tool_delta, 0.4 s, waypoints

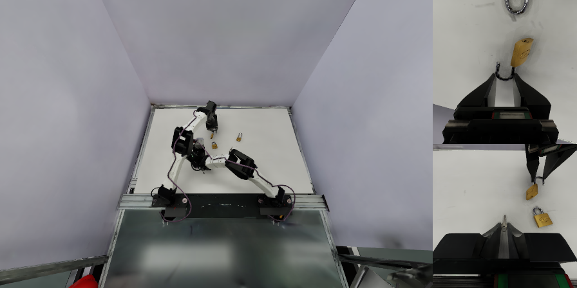R -106 974 555, 2 31 95, 100 0 -2, 14. L -8 948 700, 24 91 34, -97 26 0, 28. Camera 992, 1 86 52, 100 -1 0

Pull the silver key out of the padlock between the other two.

R502503495500500499486 L503480499508500497472
